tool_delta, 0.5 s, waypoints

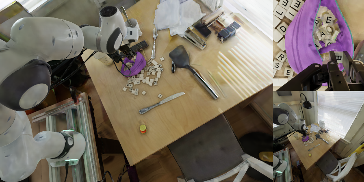R -290 798 516, -11 99 0, -70 -8 71, 17. Camera 868, -27 90 34, 96 29 0

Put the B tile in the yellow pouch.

R490505515500499502483
